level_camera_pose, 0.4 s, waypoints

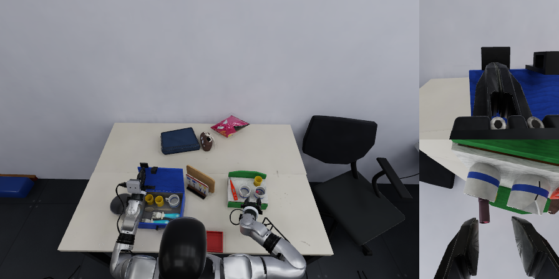R 208 874 413, 32 43 84, -93 30 20, 39. L -279 781 500, 7 -28 96, 100 -1 -7, 0. Camera 1008, 1 75 66, 100 -1 0
R552718353532543584407530520039 L430695375507472596600499493000

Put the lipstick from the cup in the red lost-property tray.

R555718355536537586410537522039
